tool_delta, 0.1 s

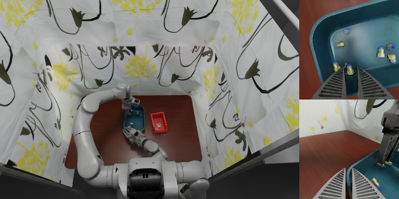R -173 1227 530, -65 46 60, 64 -9 76, 12. L -156 1247 692, 0 100 0, -20 0 -98, 27. Camera 1289, 1 83 55, 100 -1 0

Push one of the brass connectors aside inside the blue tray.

R500500500500500500496 L499501504500500500501
